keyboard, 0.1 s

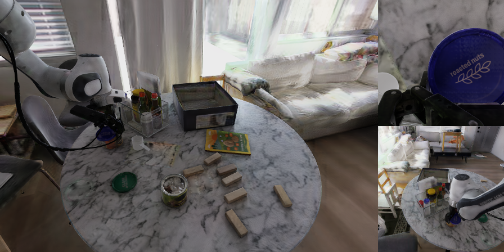R -327 531 669, 0 100 -1, -89 0 47, 89. Camera 569, 1 58 82, 100 -1 0

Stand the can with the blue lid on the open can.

-
